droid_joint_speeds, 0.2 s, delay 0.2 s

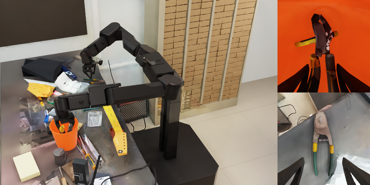R joints -113 69 118 -109 59 62 -76, 455 -380 60, -16 15 -98, 46 89 6, 70. L joints 103 -15 -126 27 101 -77 -82, 721 250 123, 3 28 -96, -100 -7 -5, 51. Torso joints 180. Base. Camera 770 1609 1267, -26 -78 -56, -95 32 0

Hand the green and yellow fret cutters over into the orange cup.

[0.00, -0.02, 0.01, -0.01, 0.00, 0.00, 0.00, 0.29, 0.00, 0.00, 0.00, 0.00, 0.00, 0.00, 0.00, 0.89, 0.000, 0.000, 0.000, 0.00]
